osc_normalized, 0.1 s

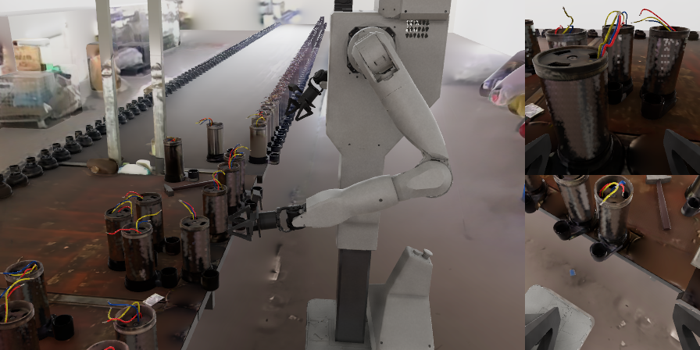R 278 -318 347, 60 36 -72, 52 -86 1, 88. L 433 412 159, 99 11 -12, 11 -99 -1, 90. Base. Camera 176 1899 879, 10 -93 -34, -99 -11 0

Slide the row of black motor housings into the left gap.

[0.000, 0.000, 0.000, 0.000, 0.000, 0.000, -1.00, -0.017, 0.076, 0.033, -0.006, -0.005, 0.064, -1.00, 0.000, 0.000, 0.000]
